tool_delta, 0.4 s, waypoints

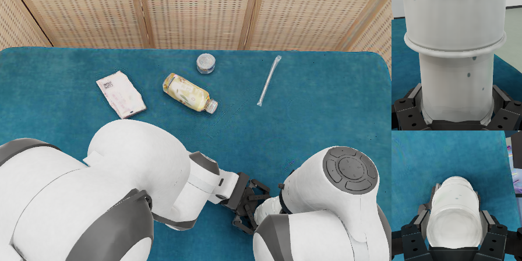R 200 699 105, 0 100 0, -28 0 -96, 55. L 201 839 102, 85 32 -42, -44 0 -90, 69. Camera 860, -1 92 40, 100 1 0

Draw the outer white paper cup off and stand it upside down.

R500500486500500500460 L500500500500500500460
